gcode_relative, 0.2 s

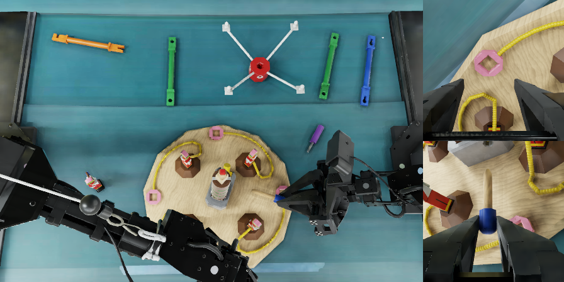R -65 -135 43, -1 85 -53, 82 -30 -49, 15. L -186 -9 54, 1 0 -100, 70 71 1, 46. Camera -160 12 775, 28 -1 -96, 0 -100 1

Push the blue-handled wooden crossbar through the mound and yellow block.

T1 G91 G1 X0.1 Y0.5 Z-5.3 A0.0 B0.6 C0.5 S0.0
T2 G91 G1 X0.0 Y0.0 Z0.0 A0.0 B0.0 C0.0 S46.2
